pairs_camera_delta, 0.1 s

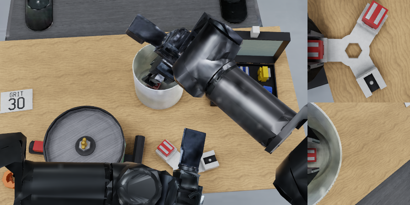R -3 -76 917, -40 16 90, 45 -82 34, 40. L 61 214 845, 4 23 97, 97 21 -9, 40. Camera 895, 0 -39 -92

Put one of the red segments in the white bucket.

R: position x=+18 y=-10 z=-46 rotation rx=+0.1 ry=-0.5 rz=+0.0 grip=+1 | L: position x=+0 y=+0 z=+0 rotation rx=+0.0 ry=+0.1 rz=+0.0 grip=-39
